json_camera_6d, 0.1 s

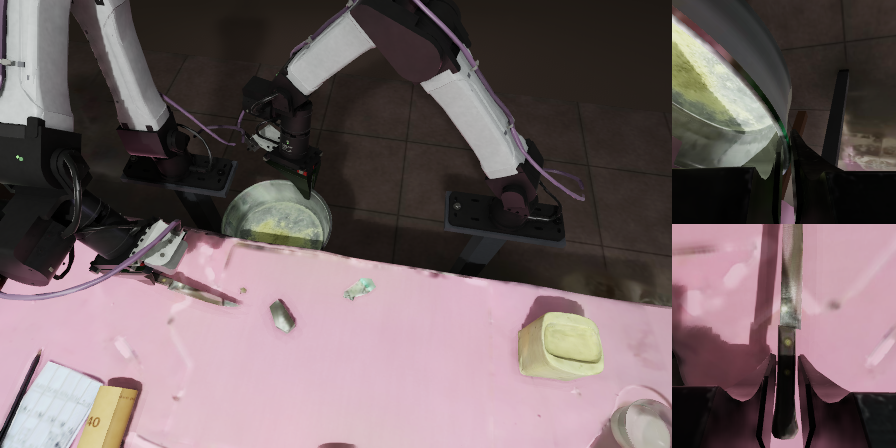R -287 79 619, 43 59 68, -26 80 -53, 17. L -65 -69 841, -13 71 70, 45 -58 68, 6. Camera 637, 0 -49 -87
{"right": {"position": [-0.287, 0.079, 0.619], "rotation": [0.862, -0.055, -0.504, -0.261, 0.804, -0.534], "gripper": 0.017}, "left": {"position": [-0.065, -0.069, 0.841], "rotation": [-0.883, -0.403, 0.242, 0.451, -0.583, 0.675], "gripper": 0.006}}

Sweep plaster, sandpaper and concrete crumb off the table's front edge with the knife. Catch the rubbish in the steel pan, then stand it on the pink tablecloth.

{"right": {"position": [-0.286, 0.081, 0.629], "rotation": [0.862, -0.057, -0.503, -0.261, 0.802, -0.538], "gripper": 0.000}, "left": {"position": [-0.065, -0.069, 0.841], "rotation": [-0.883, -0.403, 0.242, 0.452, -0.583, 0.675], "gripper": 0.000}}
